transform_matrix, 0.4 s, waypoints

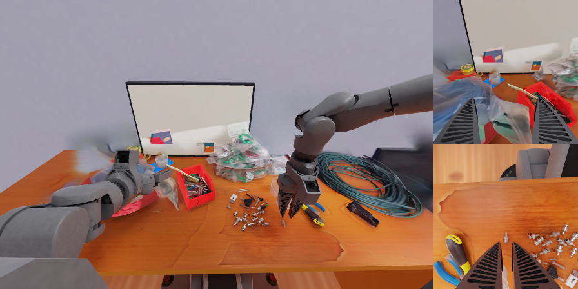R 167 -229 58, 0 0 -100, 5 100 0, 20. L 252 247 171, 88 -1 -48, 0 -100 1, 119. Base. Camera -240 24 575, 86 -1 -50, -1 -100 1
right matrix: -0.999 0.051 0.001 0.167 0.051 0.999 0.004 -0.229 0.000 0.004 -1.000 0.058; gripper: 0.020
left matrix: 0.476 -0.005 0.879 0.252 0.007 -1.000 -0.009 0.247 0.879 0.010 -0.476 0.171; gripper: 0.119
base: 0.000 0.000 0.000

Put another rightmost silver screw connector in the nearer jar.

right matrix: -0.999 0.052 -0.001 0.163 0.052 0.999 0.005 -0.229 0.001 0.004 -1.000 0.054; gripper: 0.021
left matrix: 0.474 -0.005 0.880 0.253 0.007 -1.000 -0.009 0.247 0.880 0.011 -0.474 0.171
